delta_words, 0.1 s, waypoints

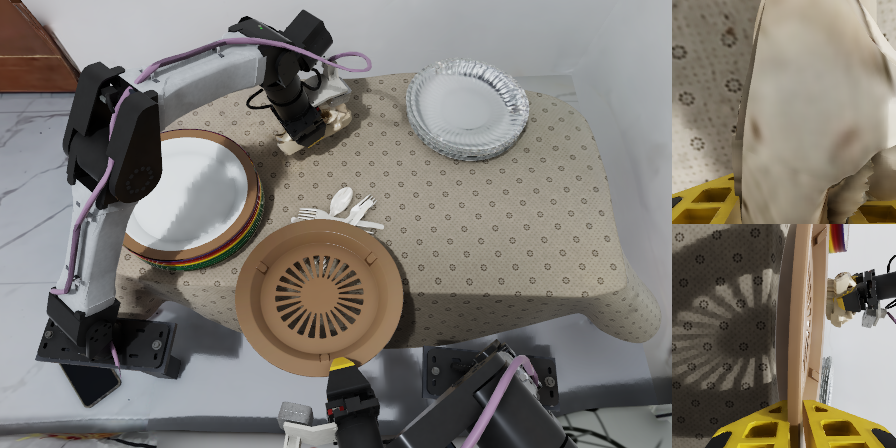R 6 709 98, -23 32 92, -4 -95 32, 6. L -56 723 526, 19 97 14, 54 1 -84, 32. Camera 784, 0 91 42, 100 0 0

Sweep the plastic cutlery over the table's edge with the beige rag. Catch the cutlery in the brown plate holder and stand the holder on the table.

R right 10 down 3 near 50 tipaway 1 ccw 9 tipright 2 close 6 L right 17 down 7 near 12 tipnear 1 cw 11 tipright 1 close 32
